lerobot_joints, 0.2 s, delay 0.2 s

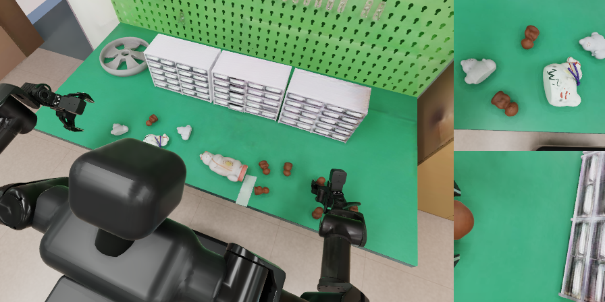R joints -5 -47 16 -79 -39 25 15, 532 -411 26, 73 23 -64, 29 -96 -1, 55. L joints 54 64 54 -109 -3 0 -72, 349 514 229, 35 -20 -91, -94 -9 -34, 107. Camera -16 -218 1040, 46 20 -87, 39 -92 0
{"right_j1.pos": -5.5, "right_j2.pos": -47.1, "right_j3.pos": 16.3, "right_j4.pos": -79.4, "right_j5.pos": -39.1, "right_j6.pos": 24.5, "right_j7.pos": 15.2, "right_grip.pos": 51, "left_j1.pos": 53.6, "left_j2.pos": 64.3, "left_j3.pos": 54.2, "left_j4.pos": -109.3, "left_j5.pos": -3.2, "left_j6.pos": -0.1, "left_j7.pos": -72.3, "left_grip.pos": 100}

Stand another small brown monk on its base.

{"right_j1.pos": 0.6, "right_j2.pos": -51.5, "right_j3.pos": 12.1, "right_j4.pos": -88.9, "right_j5.pos": -44.0, "right_j6.pos": 28.2, "right_j7.pos": 11.4, "right_grip.pos": 53, "left_j1.pos": 53.6, "left_j2.pos": 64.3, "left_j3.pos": 54.2, "left_j4.pos": -109.3, "left_j5.pos": -3.2, "left_j6.pos": -0.1, "left_j7.pos": -72.3, "left_grip.pos": 100}
